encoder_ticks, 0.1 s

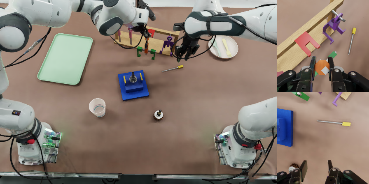R joints 2 -4 29 -132 17 122 -2, 371 -238 215, -23 13 -97, 38 -90 -21, 43. L joints -12 29 -40 -105 25 159 -5, 509 -48 248, 27 -46 -85, -85 -53 1, 22. Camera -262 6 1100, 44 -1 -90, 1 -100 2
2069,2004,2374,542,2245,3433,2023,43,1913,2380,1597,854,2335,3855,1995,22

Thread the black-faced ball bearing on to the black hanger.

2065,2039,2370,528,2389,3461,2186,43,1876,2423,1619,929,2355,3813,2004,0
